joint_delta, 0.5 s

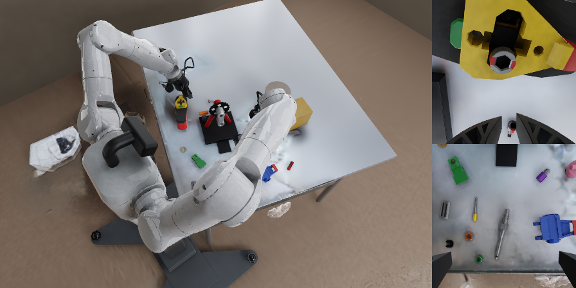R joints 64 -70 -65 -93 90 38 65, 391 -122 334, -5 21 -98, 94 -32 -12, 89. L joints -49 -41 93 -95 62 -23 14, 440 379 93, 30 -18 -94, 27 96 -9, 22. Camera -6 -449 1199, 30 41 -86, 81 -59 0

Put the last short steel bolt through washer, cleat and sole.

L589442443577511481536499
